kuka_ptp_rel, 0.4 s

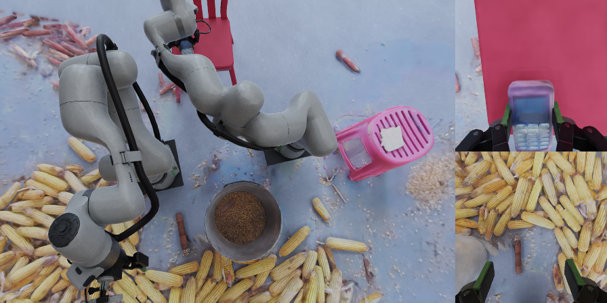R joints -3 -63 -8 -161 -3 126 -5, 346 -390 516, 47 2 -88, -2 -100 -3, 91. L joints 96 -60 99 -95 59 100 11, -516 -67 322, 0 2 -100, 6 100 2, 53. Camera 220 -47 1388, -20 5 -98, 23 97 0

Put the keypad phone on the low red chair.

L: PTP_REL {A1 -0.44, A2 -0.72, A3 0.90, A4 0.13, A5 0.51, A6 0.54, A7 0.04}
L: GRIP(12.9)
